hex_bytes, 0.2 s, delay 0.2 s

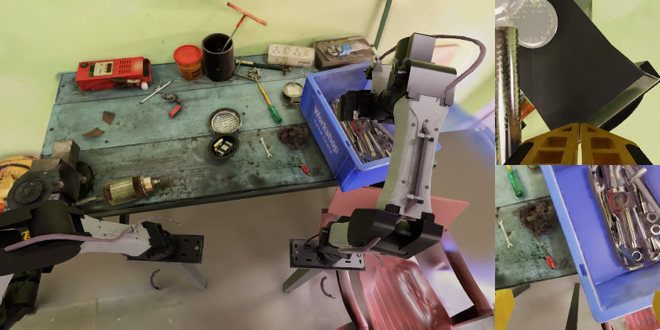R 292 540 446, 1 88 47, 100 1 -5, 94. L -521 722 202, -31 28 91, -78 -63 -7, 0. Camera 846, 1 87 49, 100 -1 0

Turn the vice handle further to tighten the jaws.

80080080080080080000084075882A8088037F8FFF
